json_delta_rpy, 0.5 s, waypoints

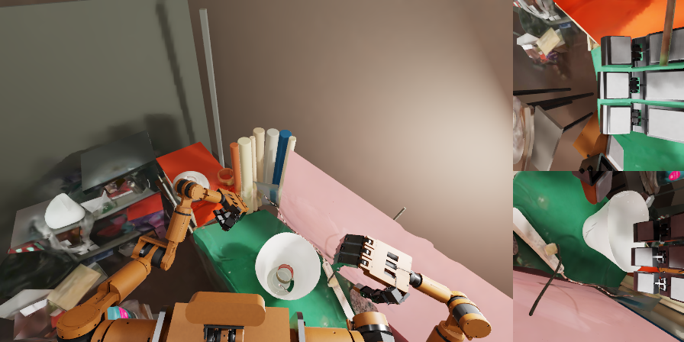R 218 -409 343, 0 11 -99, -96 -28 -3, 61, tips -132 -49 135, -163 -118 131, -140 -147 129, -116 -172 116. L 474 101 176, -59 60 -53, 74 16 -65, 5, tips -135 70 118, -104 76 110, -79 100 109, -57 124 98. Camera -52 -51 1210, 66 0 -75, 3 -100 3

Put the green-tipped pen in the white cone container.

{"right": {"position": {"x": -0.2, "y": 0.1, "z": -0.2}, "rotation": {"roll": 0.0, "pitch": 0.1, "yaw": 0.0}, "grip": 0.53, "thumb": {"thumb_x": 0.0, "thumb_y": -0.3, "thumb_z": -0.2}, "index": {"index_x": 0.4, "index_y": 0.3, "index_z": 0.1}, "middle": {"middle_x": 0.4, "middle_y": 0.3, "middle_z": 0.1}, "ring": {"ring_x": 0.4, "ring_y": 0.3, "ring_z": 0.1}}, "left": {"position": {"x": 29.0, "y": 20.2, "z": -4.0}, "rotation": {"roll": 0.0, "pitch": -0.3, "yaw": 0.0}, "grip": 0.03, "thumb": {"thumb_x": 0.1, "thumb_y": -0.1, "thumb_z": 0.2}, "index": {"index_x": -0.6, "index_y": 0.6, "index_z": 0.4}, "middle": {"middle_x": -0.4, "middle_y": 0.4, "middle_z": 0.2}, "ring": {"ring_x": -0.5, "ring_y": 0.6, "ring_z": 0.3}}}
